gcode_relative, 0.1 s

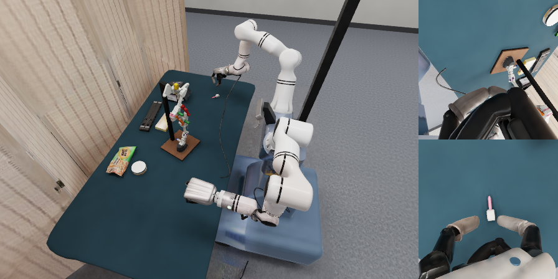R 394 -465 114, 18 19 -96, 65 -76 -3, 25, tips 14 95 119, 4 120 150, -8 77 94, -25 82 78, -43 76 77. L 296 374 228, 31 -62 -73, 91 -3 41, 0, tips 14 98 105, 43 104 136, 34 76 79, 51 74 70, 61 81 51. Camera 133 785 1053, 15 -63 -76, -97 -24 0

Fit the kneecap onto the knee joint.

T1 G91 G1 X-3.2 Y-6.2 Z-12.3 A-1.8 B0.9 C1.9 S34.1
